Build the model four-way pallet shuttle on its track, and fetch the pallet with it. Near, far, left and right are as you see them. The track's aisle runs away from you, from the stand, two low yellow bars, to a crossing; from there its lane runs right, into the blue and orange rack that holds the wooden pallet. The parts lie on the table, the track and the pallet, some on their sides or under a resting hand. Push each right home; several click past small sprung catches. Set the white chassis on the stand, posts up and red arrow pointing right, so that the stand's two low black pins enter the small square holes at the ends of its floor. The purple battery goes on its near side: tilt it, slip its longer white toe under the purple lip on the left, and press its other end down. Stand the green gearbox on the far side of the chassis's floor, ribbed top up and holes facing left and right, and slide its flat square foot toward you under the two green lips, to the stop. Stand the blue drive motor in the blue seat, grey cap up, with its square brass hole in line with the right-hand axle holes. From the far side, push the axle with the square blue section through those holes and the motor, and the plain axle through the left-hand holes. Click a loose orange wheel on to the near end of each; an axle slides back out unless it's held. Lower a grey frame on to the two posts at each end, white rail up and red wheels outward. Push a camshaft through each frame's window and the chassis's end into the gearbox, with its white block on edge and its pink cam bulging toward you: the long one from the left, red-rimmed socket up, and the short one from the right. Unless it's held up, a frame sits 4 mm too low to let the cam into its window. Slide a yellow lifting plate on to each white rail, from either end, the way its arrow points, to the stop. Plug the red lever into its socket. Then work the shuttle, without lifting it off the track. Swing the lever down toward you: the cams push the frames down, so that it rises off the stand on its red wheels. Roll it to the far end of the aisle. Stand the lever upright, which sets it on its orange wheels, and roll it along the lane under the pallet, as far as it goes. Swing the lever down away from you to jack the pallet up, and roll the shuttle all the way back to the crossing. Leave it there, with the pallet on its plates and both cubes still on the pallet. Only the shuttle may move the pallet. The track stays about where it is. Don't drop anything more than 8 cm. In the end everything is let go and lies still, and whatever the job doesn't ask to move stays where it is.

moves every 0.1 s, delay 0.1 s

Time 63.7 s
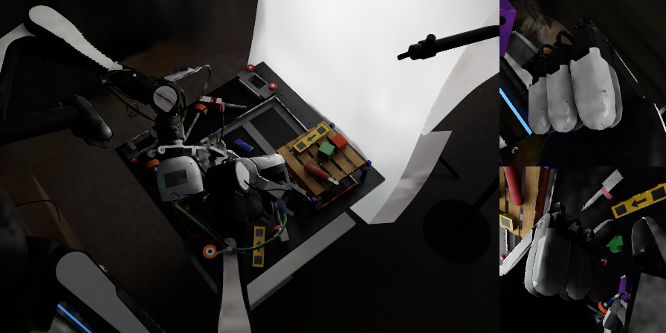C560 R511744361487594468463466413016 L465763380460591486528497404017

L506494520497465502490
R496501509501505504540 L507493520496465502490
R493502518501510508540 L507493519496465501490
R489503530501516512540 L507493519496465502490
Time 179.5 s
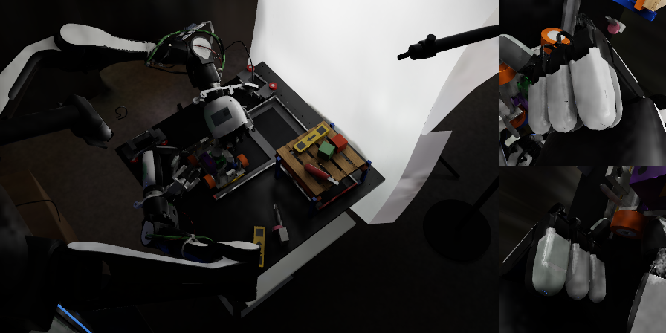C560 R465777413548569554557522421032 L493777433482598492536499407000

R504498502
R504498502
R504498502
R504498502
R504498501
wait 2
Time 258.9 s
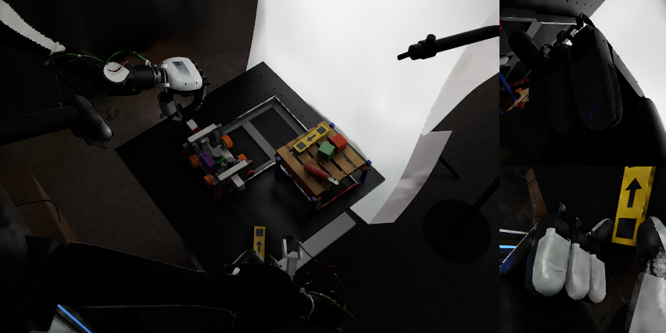C560 R507781349501586551600502495024 L463761442534582454582499558032

R499479502 L493493507496502506540
R495465505500502496490 L493486506493502506540
R492453510501504493490 L492482507491502506536
R484446517501509488490 L492480504489502506526
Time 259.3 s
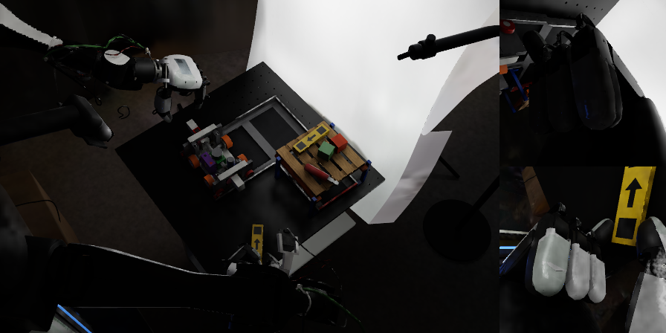C560 R504774351506588547600497492024 L460758443520583448586511550073

R479445521501513484490 L493480502487501506517
R470454527503515484490 L491477501486502509511
R465464530504515486490 L489475501484503512507
R458479534503514490490 L485468498480506515506
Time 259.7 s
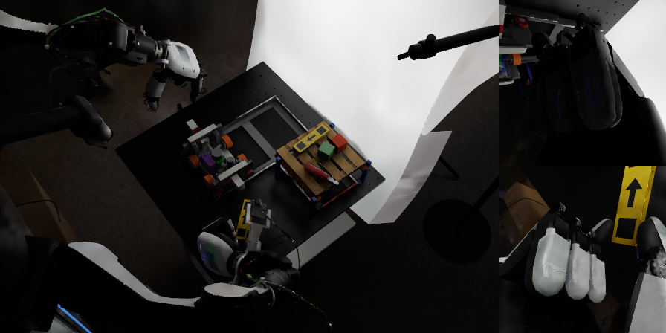C560 R495760361532585541594478472024 L455750445504576435586530541085

R452487539504512494490 L482464496478510517505
R449492541505511497490 L485465496481509515500
R447494542505510499490 L488469497484508513500
R444496542505509503490 L494482498491505507500
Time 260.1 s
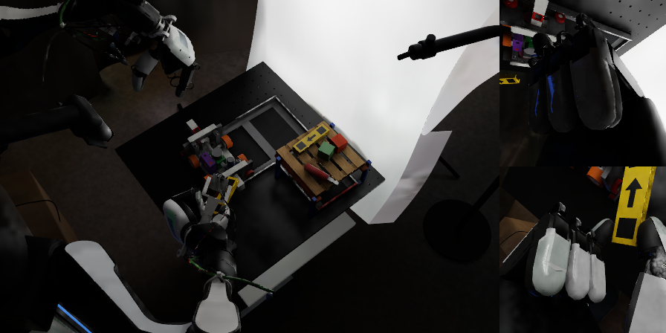C560 R480758375546582534584472453024 L448737444480557420581555519086

R442495544507508505490 L500493499497501502500
R442498544508509508490
R442500543508510510490
R441499548511509507490
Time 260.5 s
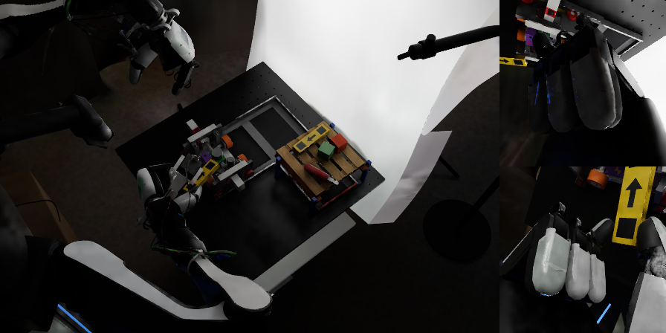C560 R465757390548582532574482435024 L448736444478554419580557517086

R438506544508513512490
R445514537505513513490
R450517532505511512490
R465516522503505507490
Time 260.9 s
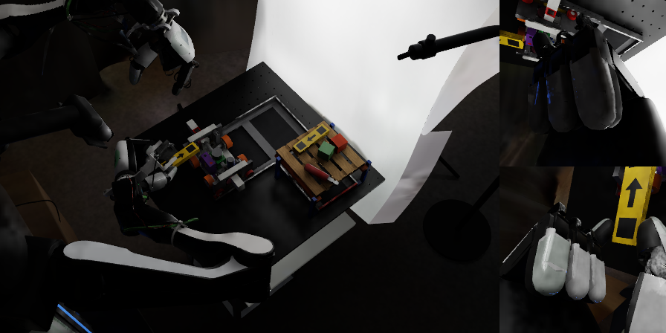C560 R450761404543586529559498419024 L448736444478554419580557517086

R479515513501500503490
R491509505
R498504502
R498501500
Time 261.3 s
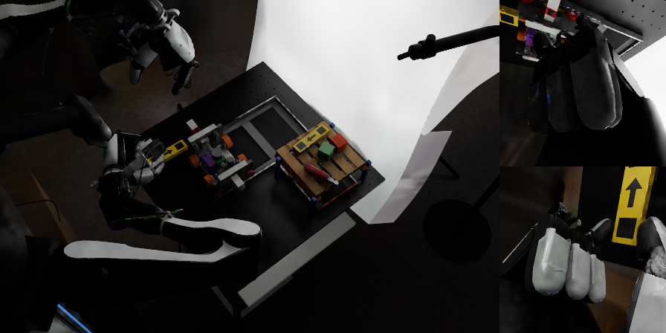C560 R445764407540587529558501418024 L448736444478554419580557517086

hold
hold
hold
hold
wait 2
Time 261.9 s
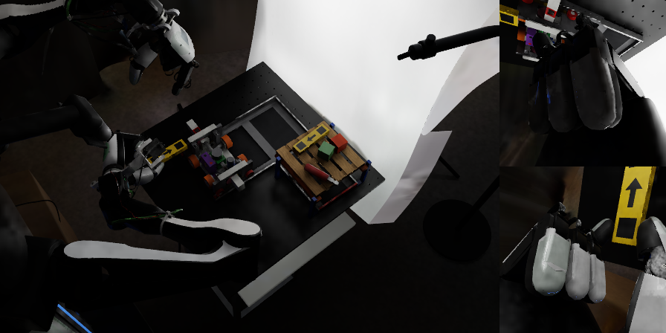C560 R445764407540587530558501419024 L448736444478554419580557517086

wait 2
R502499502501501500490
R504497504
R503497504
R504497504501501500490
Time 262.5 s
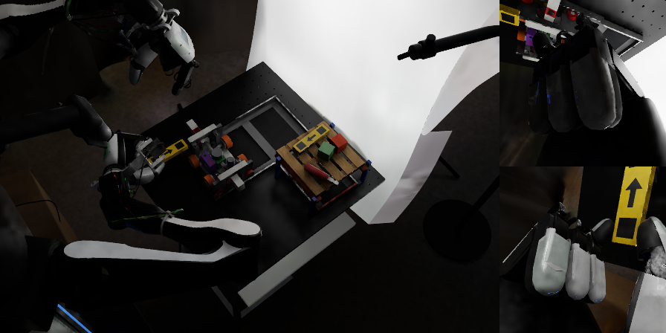C560 R445764408540587530558501419024 L448736444478554419580557517086

R505496504502502500490
R506497505
R507498505
R507499505
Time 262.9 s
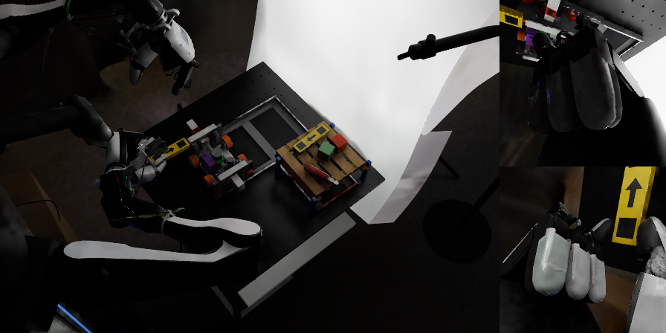C560 R447764409541586530557502418024 L448736444478554419580557517087

R507498505
R507498506
R508497505
R510497506
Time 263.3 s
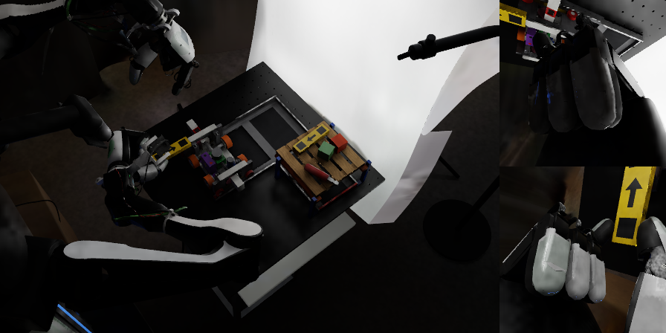C560 R447764410539587530558502419024 L448736444478554419580557517087

R500500500500500500490
hold
hold
R502499501
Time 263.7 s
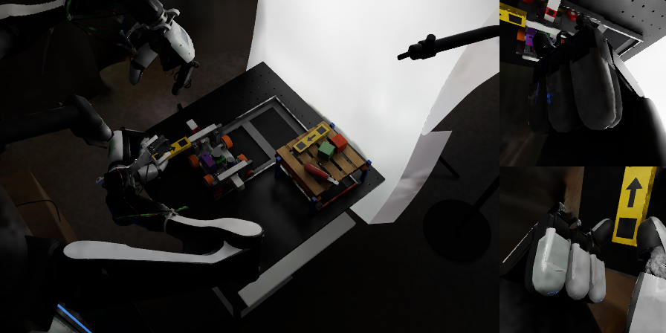C560 R447765410539587530558502419024 L448736444478554419580557517087

R500497499
R498496497
R496496496501501499490
R495497495
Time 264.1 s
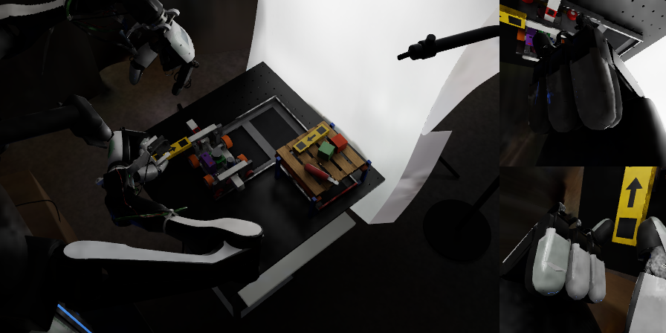C560 R448764409541586530557502418024 L448736444478554419580557517087

R494498497
R496499498
R497500499
R497500499
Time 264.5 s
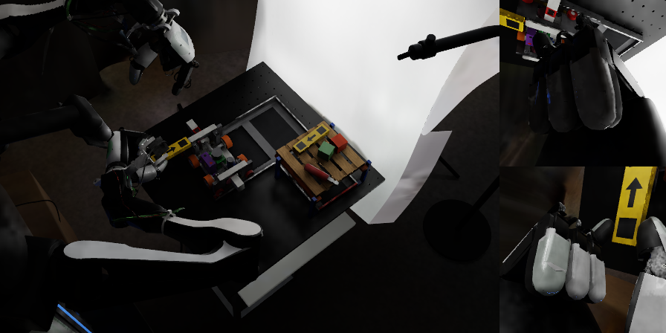C560 R447763409541586530557502418024 L448736444478554419580557517087

R497500499
R497500499
R498500499
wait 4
R502501502
R504502504499499501490
R504502504
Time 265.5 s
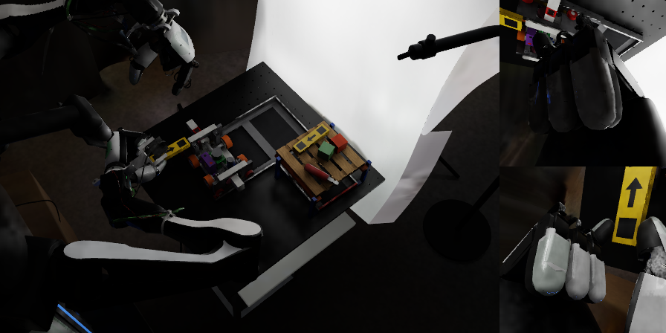C560 R445764408539587530558502419024 L448736444478554419580557517087

R508500505
R510499506
R508499505
R508499505
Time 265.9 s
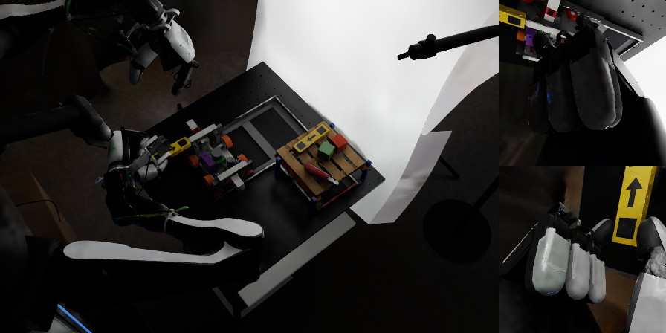C560 R447764410539587530558502419024 L448736444478554419580557517087

R508499505
R510499506
R510499506
R509499506
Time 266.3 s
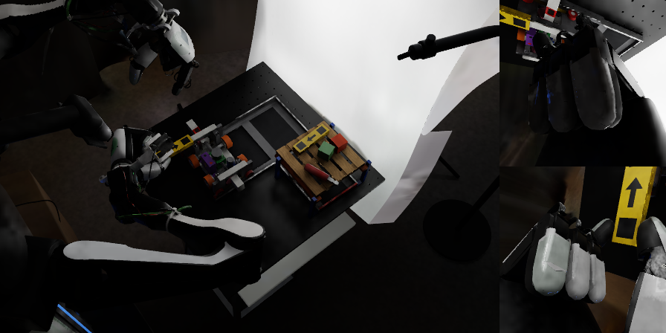C560 R449764411539587530559502419024 L448736444478554419580557517087

R510499507
R510499507
R509499506
R509499505
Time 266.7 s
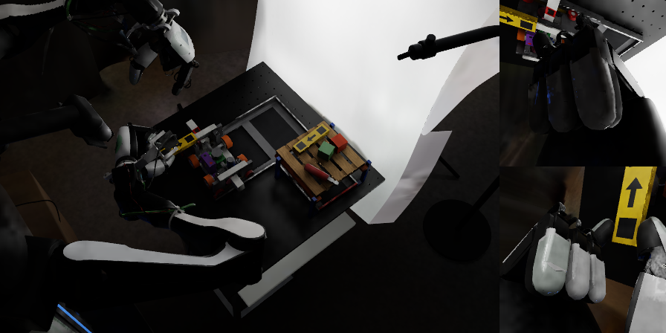C560 R451764413539587530558502419024 L448736444478554419580557517087

R509499506
R509499506
R509499506
R509499506
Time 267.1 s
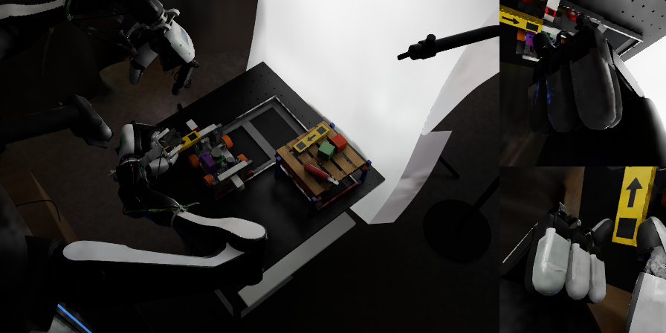C560 R453764414539587530559502419024 L448736444478554419580557517087

R509499506
R509499506
R509499506
R509499506
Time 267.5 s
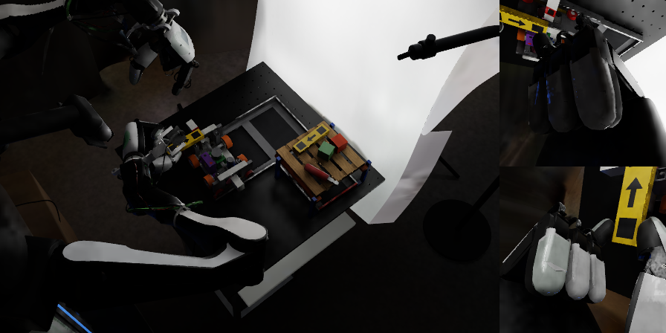C560 R455764415539587530558502419024 L448736444478554419580557517087

R510499506
R510499506
R509499506
R509499506
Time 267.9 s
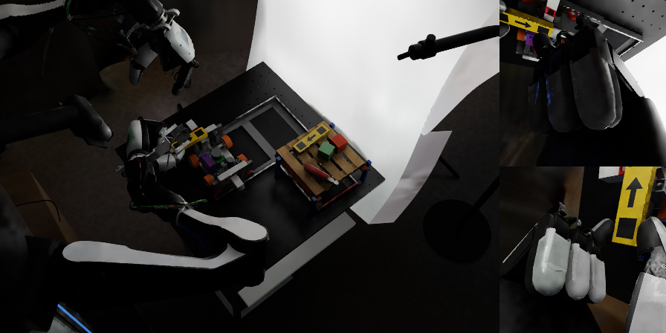C560 R457764417539587530558502419024 L448736444478554419580557517087

R510499506
R509499506
R510499506
R510499506
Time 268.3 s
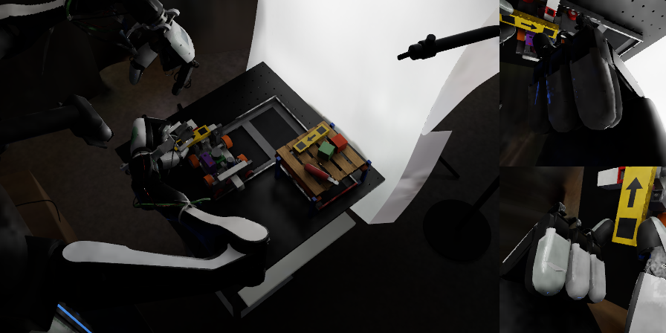C560 R459764418539587530558502419024 L448736444478554419580557517087

R509499506
R509499506
R510499506
R510499506
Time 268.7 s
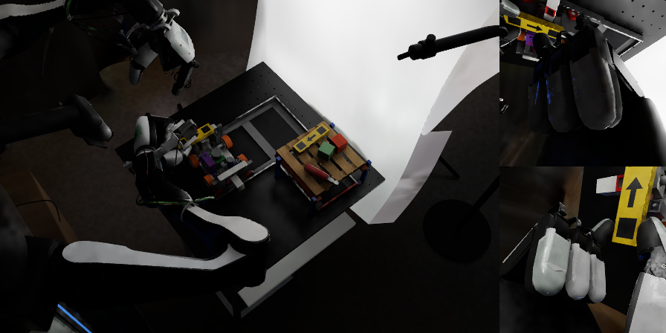C560 R461764420539587530558502419024 L448736444478554419580557517087

R510498506
R510498506
R510499506
R510498506
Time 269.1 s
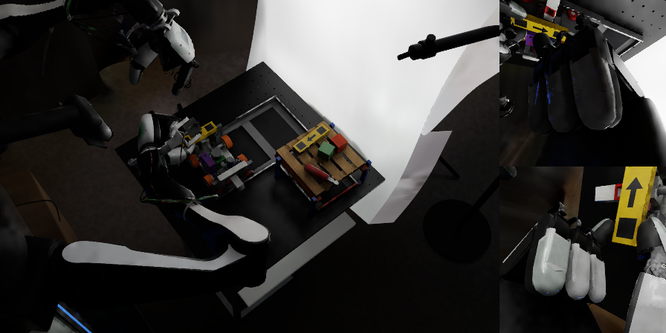C560 R463764421539587530558502419023 L448736444478554419580557517087

R510498506
R509498506
R508498504
R506498503
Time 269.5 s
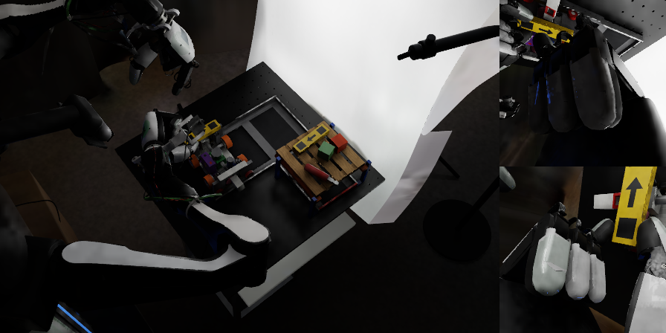C560 R465764423539587530558502419023 L448736444478554419580557517087

R503498502
R503499502
R503498502
R503498502
R502499502
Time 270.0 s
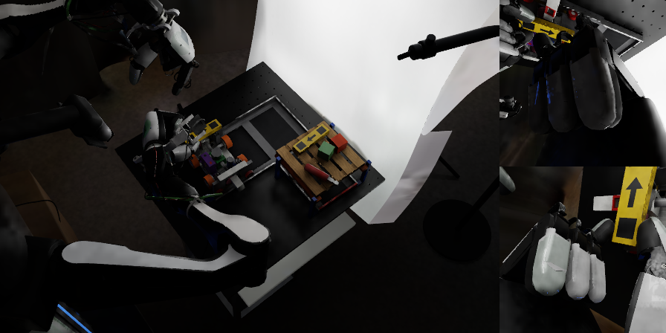C560 R465764423538587530558502419023 L448736444478554419580557517087

R502499501
R502499501
R502499501
R502499501
hold
R500500500
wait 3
R501500500500500500518
R501499500500500500518
R501499501500500500514
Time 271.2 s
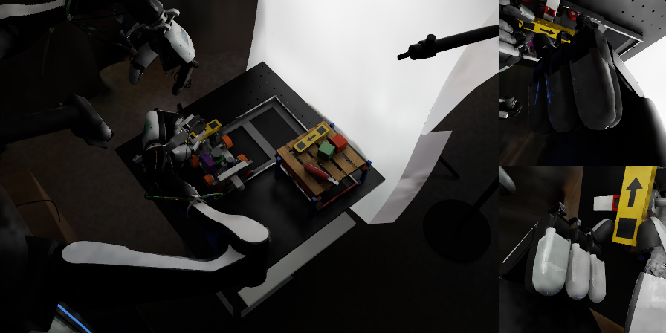C560 R466764423539587530558502419025 L448736444478554419580557517087

R499501499499500501508
R497502498499500501507
R497502498499500501506
R497502499499499501505
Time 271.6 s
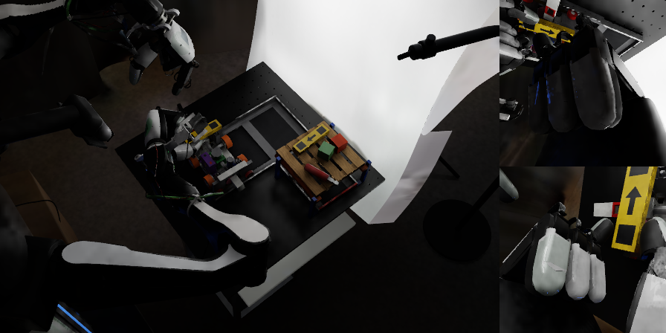C560 R467763423540587530558502418029 L448736444478554419580557517087

R498501499500499501505
R499500500500500500505
R501500500500500499505
R499501499500500501505
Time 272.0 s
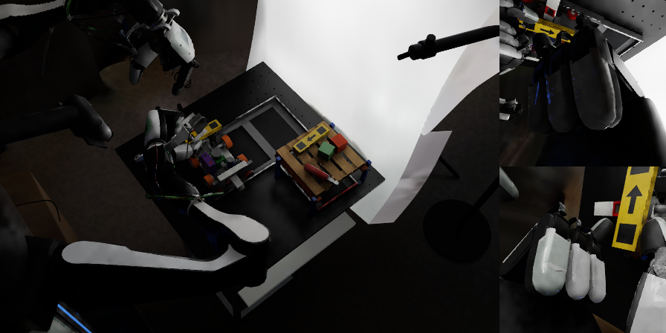C560 R467763423540587530558501419030 L448736444478554419580557517087

R500500500500500501505
R500500500500500500505
R500500500500500500505
hold
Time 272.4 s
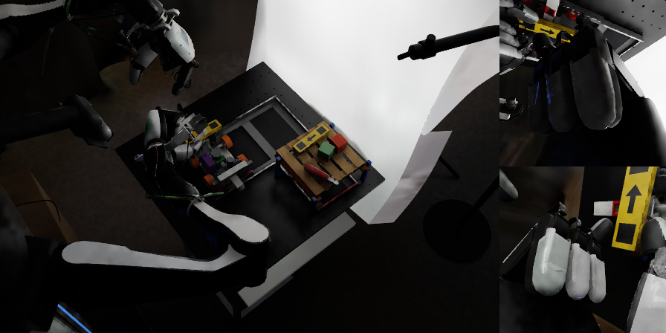C560 R466763423539587530558502418030 L448736444478554419580557517087

R499490499
R497479499
R499467499502499497532
R501462499503498494532
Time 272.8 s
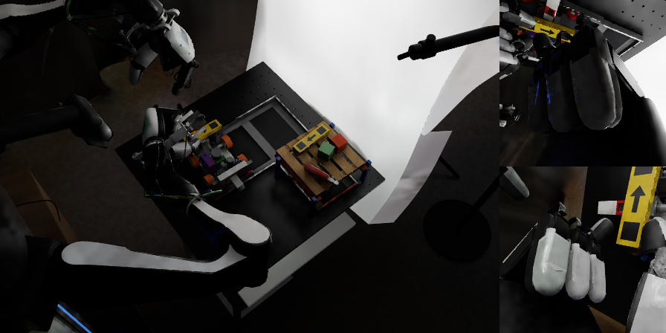C560 R466757423541585532560501420036 L448736444478554419580557517087

R506466497506496486526
R508471496509494480516
R509475496511493474510
R509476496512493471507
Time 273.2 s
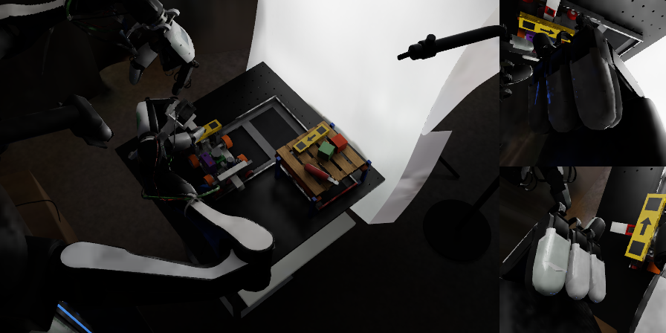C560 R468744423559567545565493425057 L448736444478554419580557517087

R509476496513494470506
R509476497513495470505
R511476497513496469505
R512477498513497468505
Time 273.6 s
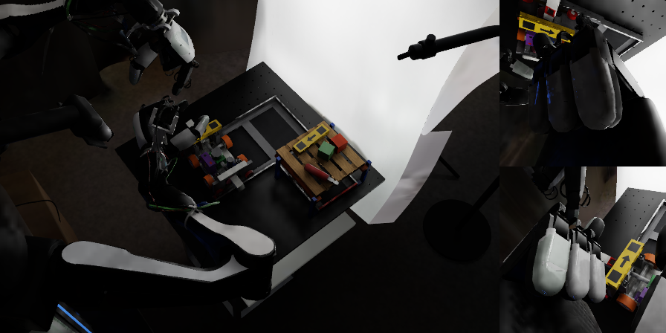C560 R470733422575528560565478428058 L448736444478554419580557517087

R512478498512498468500
R512478498512499468500
R511478498512499469500
R511479498513500468500
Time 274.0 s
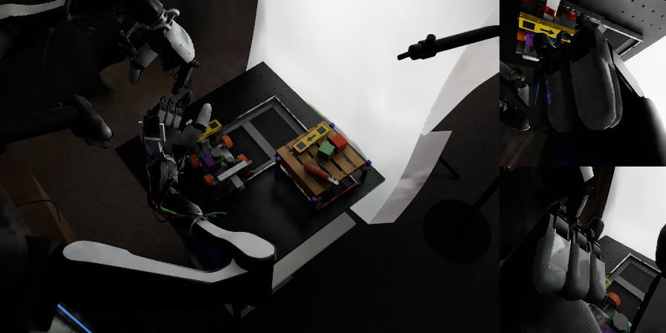C560 R473724421575483563555464425058 L448736444478554419580557517087

R513482498512501467500
R514485498511502468500
R517491498509504467500
R520495497508505466500
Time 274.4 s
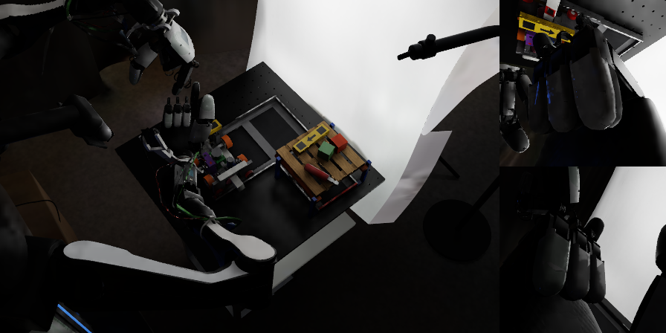C560 R477717420559442556534455417058 L448736444478554419580557517087

R523500496507505467500
R524501496507505467500
R524501496506505466500
R523500496506505465500
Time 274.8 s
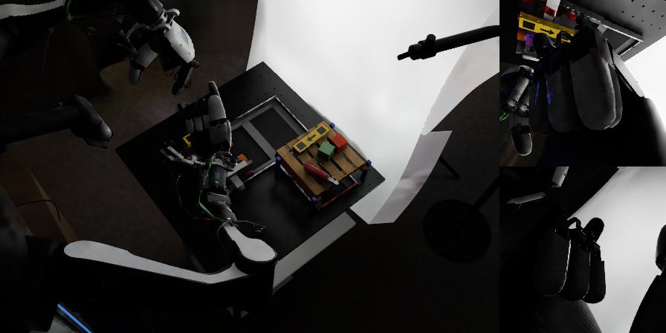C560 R484717419529416547508453412058 L448736444478554419580557517087

R523499496506504465500
R524498497506504466500
R523498497506505466500
R523497497507505466500
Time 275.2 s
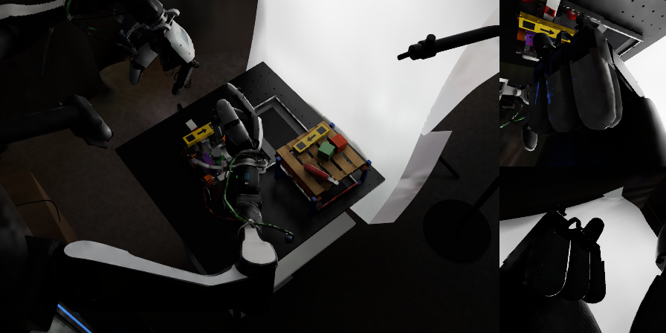C560 R492718418488409540482462409058 L448736444478554419580557517087

R523497496506504466500
R523498496505504465500
R524497496505504465500
R524497496506504466500
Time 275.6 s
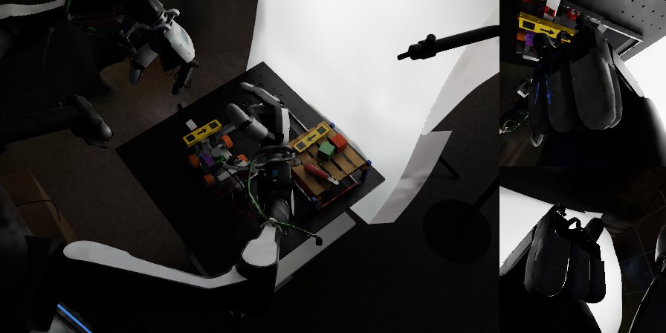C560 R499718416449422535465482408058 L448736444478554419580557517087

R524497496506503466500
R524498496505503466500
R525498496505503465500
R526497495505503466500
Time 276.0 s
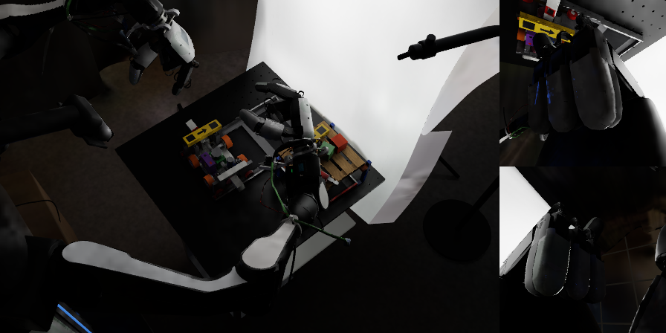C560 R507718415419451533458507409058 L448736444478554419580557517087

R526497495504503466500
R526497495504503466500
R527497495504502466500
R527497495504502466500
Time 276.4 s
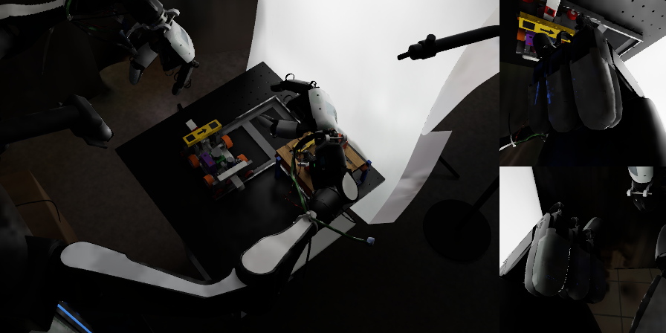C560 R516718413406492534465530412058 L448736444478554419580557517087

R525500496503500466500
R521503496502499467500
R517512497500496466500
R512518498498494467500
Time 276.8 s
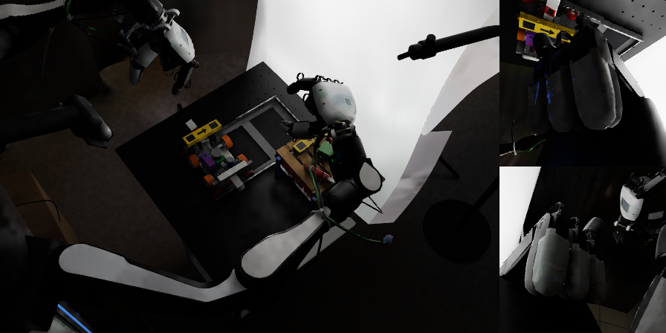C560 R525720411413535534484545412058 L448736444478554419580557517087

R509523499497492467500
R508525500496490468500
R507526500495488468500
R507526501495488468500
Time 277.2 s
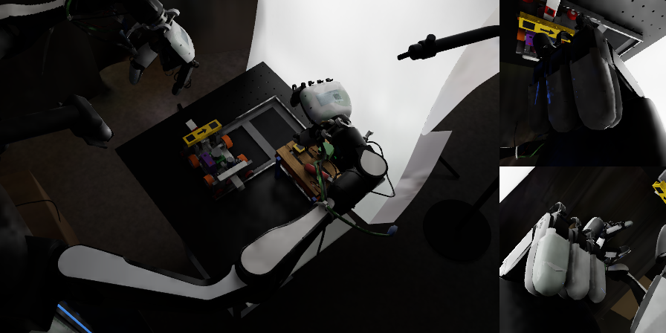C560 R530730410435573522515541410058 L448736444478554419580557517087

R501514501497492482500
R498504501498497495500
R498499502
R499499502
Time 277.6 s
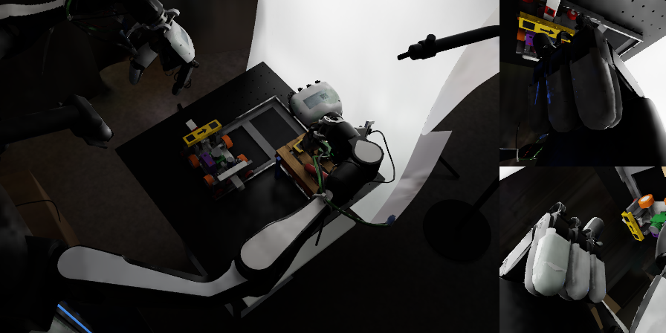C560 R531734410446583516527535410058 L448736444478554419580557517087

R499499501
R499499501
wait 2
R503511500498493488500
R507521499495487476500
